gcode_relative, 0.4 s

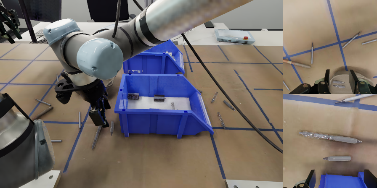R 291 128 74, 2 -18 -98, 99 13 0, 79. L 530 522 254, 0 -23 -97, 97 -26 6, 34. Camera -68 -18 508, 74 5 -67, 5 -100 -2

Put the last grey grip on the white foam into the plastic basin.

T1 G91 G1 X0.0 Y-1.4 Z-22.9 A0.0 B0.0 C0.0 S79.7
T2 G91 G1 X0.0 Y0.0 Z0.0 A0.0 B0.0 C0.0 S33.5
